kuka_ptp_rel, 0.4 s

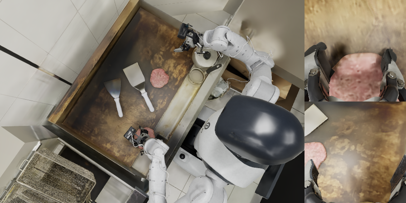R joints -86 -37 109 -124 -30 5 66, 461 -347 190, 79 21 -57, 25 -97 -2, 120. L joints 58 -33 -34 -127 41 54 -52, 397 215 15, 63 -1 -78, -9 -99 -6, 81. Camera 339 127 1209, 6 -11 -99, -86 -52 1

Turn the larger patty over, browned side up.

L: PTP_REL {A1 2.39, A2 11.08, A3 2.34, A4 -7.35, A5 8.76, A6 -14.76, A7 4.93}
L: GRIP(70.8)
